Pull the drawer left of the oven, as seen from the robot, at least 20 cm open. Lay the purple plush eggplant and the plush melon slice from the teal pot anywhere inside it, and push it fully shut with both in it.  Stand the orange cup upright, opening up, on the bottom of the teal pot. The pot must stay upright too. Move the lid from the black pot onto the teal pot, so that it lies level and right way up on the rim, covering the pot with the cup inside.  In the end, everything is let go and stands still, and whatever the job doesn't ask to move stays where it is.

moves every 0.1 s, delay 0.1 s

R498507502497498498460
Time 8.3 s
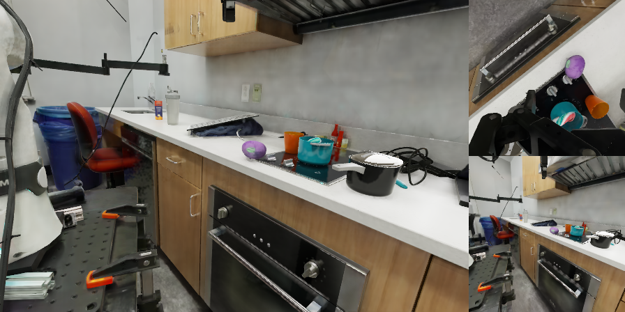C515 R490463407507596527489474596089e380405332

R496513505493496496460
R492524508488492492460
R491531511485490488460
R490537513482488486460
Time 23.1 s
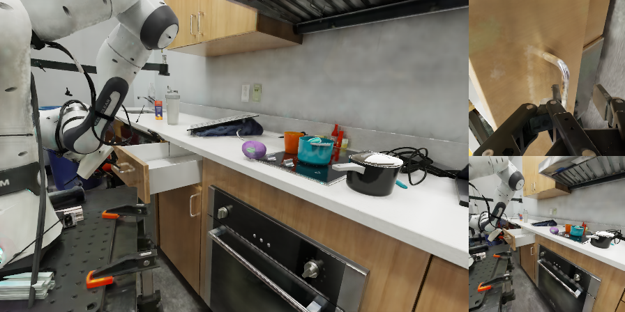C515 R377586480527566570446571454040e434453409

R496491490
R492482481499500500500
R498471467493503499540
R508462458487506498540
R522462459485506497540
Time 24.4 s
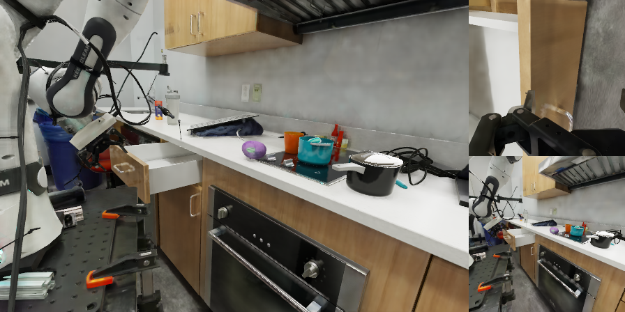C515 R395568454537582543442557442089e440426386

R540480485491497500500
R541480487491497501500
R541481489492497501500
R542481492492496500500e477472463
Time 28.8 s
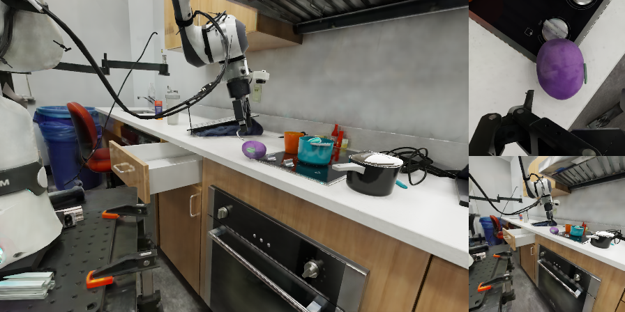C515 R509533449527596497477504403089e455420349

R511502507
R510502507
R507502505
R504502504
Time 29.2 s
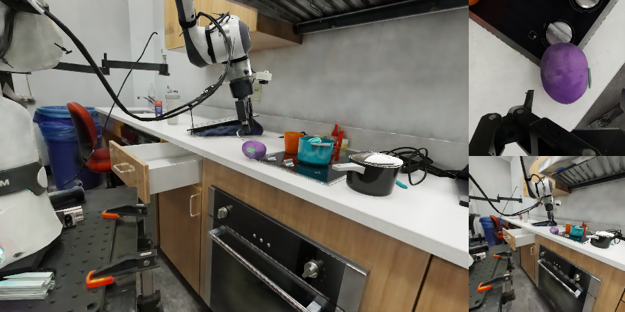C515 R511534450525597499478504403089e456421349

R501501502
hold
hold
R501498499
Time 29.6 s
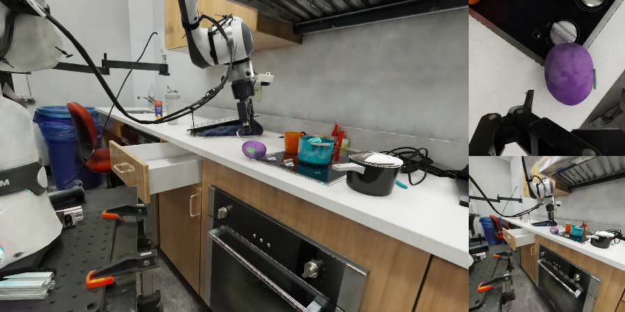C515 R512534451524597500478505403089e458422349

R501498498
R501498498
R501498498
R501498498
R501498498
R501498498
R505509497499498499500
R508519497499497499500
R506519498
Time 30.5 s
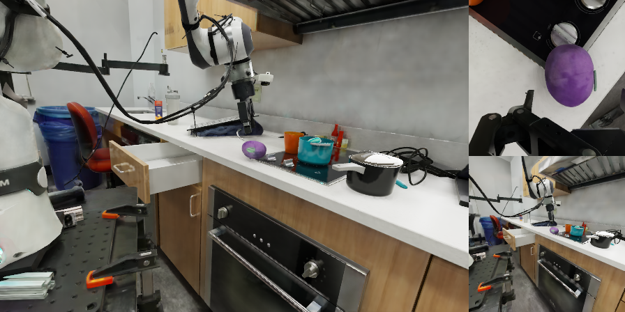C515 R513535451526597499479505402089e458423349

R504525501
R503526505502498502500
R503528507503498502500
R502522509504499502500
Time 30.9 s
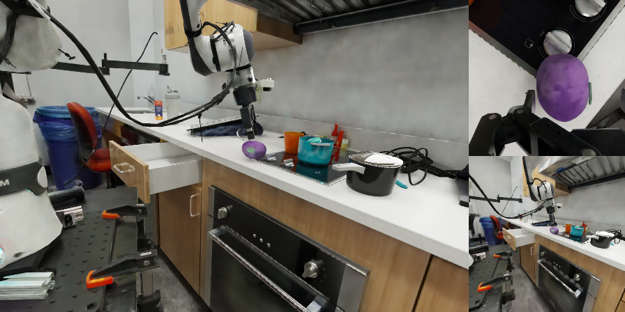C515 R515540448527596496481502402089e459424350

R502520510504500503500
R501518511504500502500
R501518511504500502500
R501518511504500502500
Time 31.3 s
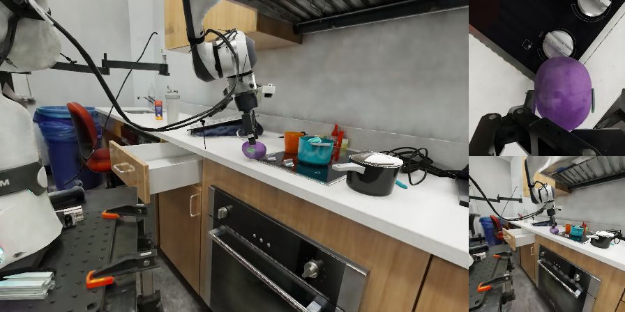C515 R516544448527596496482501402089e461426351

R501518511505501502500
R501517511505501502500
R500517510505501502500
R499514510504502502500
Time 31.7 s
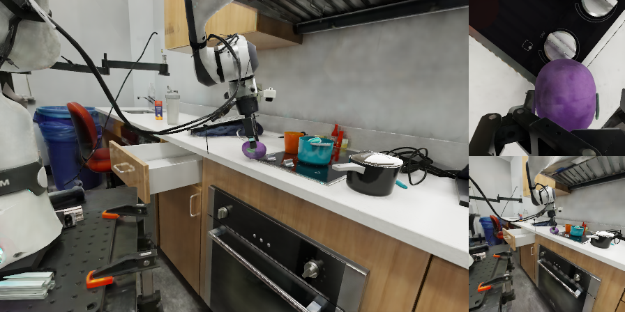C515 R517547448527596497483501401089e463428351

R498511510504502502500
R498509511504502502500
R498508510504502501500
R498508509504502501500
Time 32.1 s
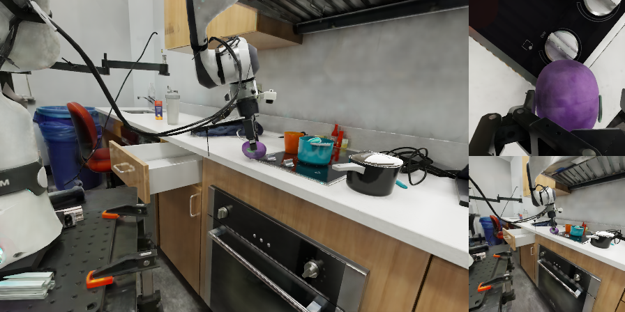C515 R517548448526596497483501401089e464429351

R498508509504502502500
R498507508503501502500
R499505506
R500503504
